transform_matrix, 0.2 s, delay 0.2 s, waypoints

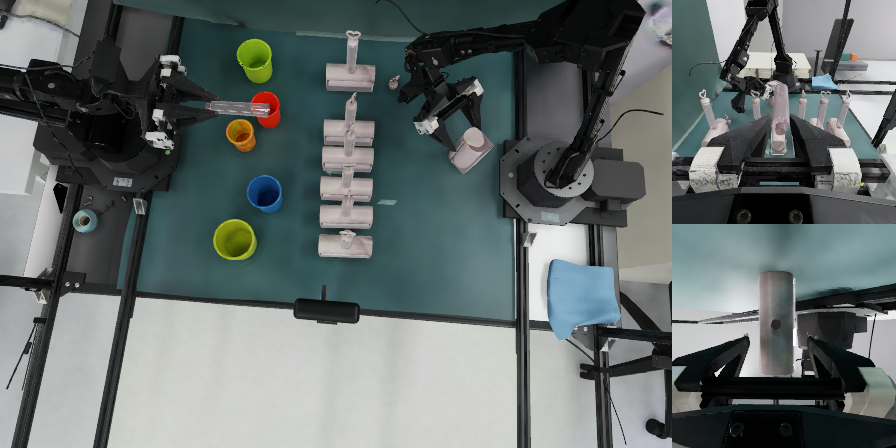R 63 -264 79, -62 -60 -50, 69 -72 1, 65. L 0 220 263, 0 -100 0, -100 0 2, 19. Camera -315 -9 901, 20 1 -98, 8 -100 1
right matrix: 0.372 0.691 -0.620 0.063 0.341 -0.723 -0.602 -0.264 -0.863 0.013 -0.504 0.079; gripper: 0.065
left matrix: 0.016 -1.000 0.000 0.000 -0.003 0.000 -1.000 0.220 1.000 0.016 -0.003 0.263; gripper: 0.019

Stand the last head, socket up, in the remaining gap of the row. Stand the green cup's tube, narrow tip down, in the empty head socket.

right matrix: 0.356 0.703 -0.616 0.054 0.345 -0.711 -0.612 -0.271 -0.868 0.005 -0.496 0.076; gripper: 0.066
left matrix: 0.022 -1.000 -0.002 0.001 -0.009 0.001 -1.000 0.220 1.000 0.022 -0.009 0.263; gripper: 0.000
